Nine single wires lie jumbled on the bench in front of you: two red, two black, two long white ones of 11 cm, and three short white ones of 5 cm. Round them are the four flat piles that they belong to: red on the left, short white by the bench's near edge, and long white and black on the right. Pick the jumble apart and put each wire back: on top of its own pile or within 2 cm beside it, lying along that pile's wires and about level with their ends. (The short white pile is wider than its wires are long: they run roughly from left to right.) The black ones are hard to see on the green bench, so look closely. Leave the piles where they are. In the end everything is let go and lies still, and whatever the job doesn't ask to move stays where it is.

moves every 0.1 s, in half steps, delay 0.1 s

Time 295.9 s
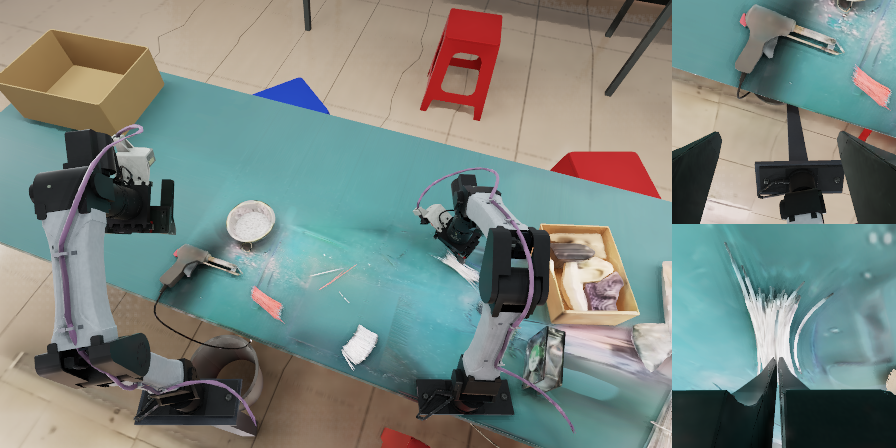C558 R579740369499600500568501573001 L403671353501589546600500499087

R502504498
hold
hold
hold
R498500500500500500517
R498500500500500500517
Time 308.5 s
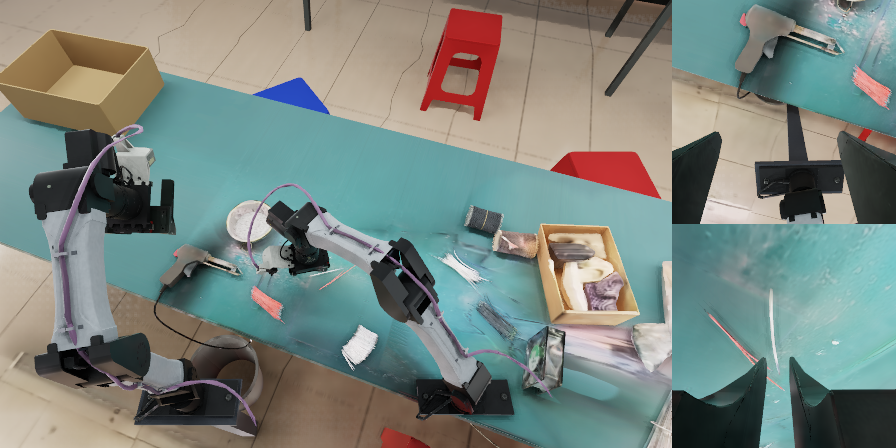C558 R486737362496600503476496597017 L403671353501589546600500499087

R497496506
R499496504
R499498504
hold
hold
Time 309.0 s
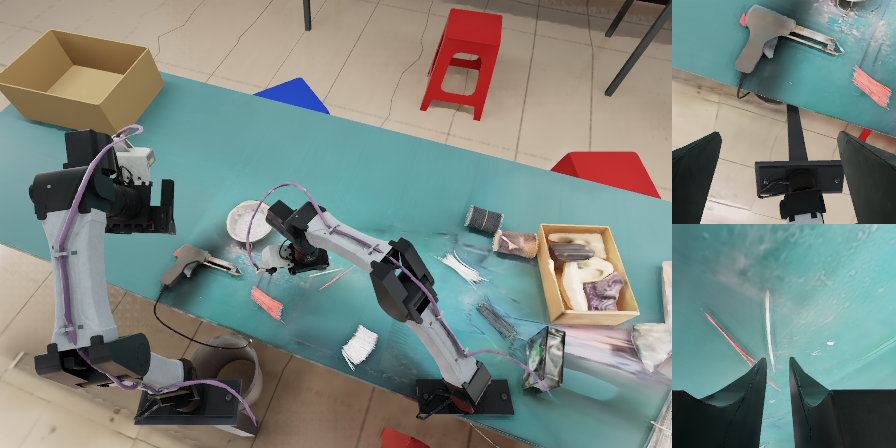C558 R486737363495600504474495596017 L403671353501589546600500499087

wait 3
R506508499
R510516497497500496500
R517528490495498493500
R520542487493498491500
R520546485492498489500
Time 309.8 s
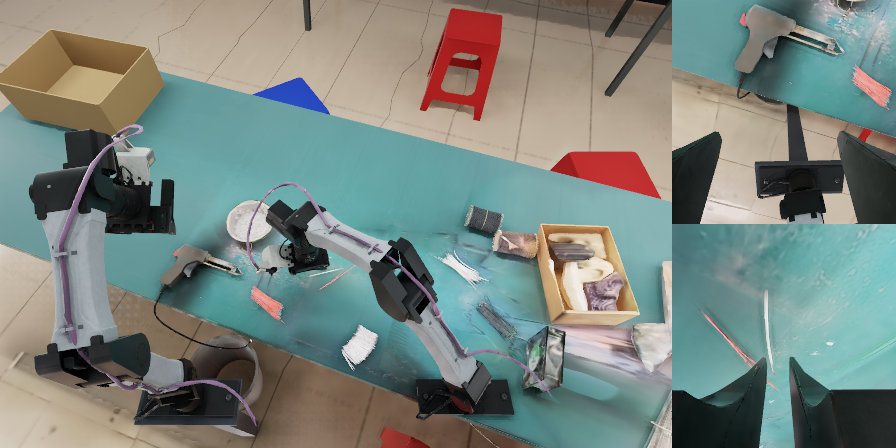C558 R486738363496600503474496596017 L403671353501589546600500499087

R518546487492500489500
R515536490493500493500
R513526490495500495500
R511520490
R511518490
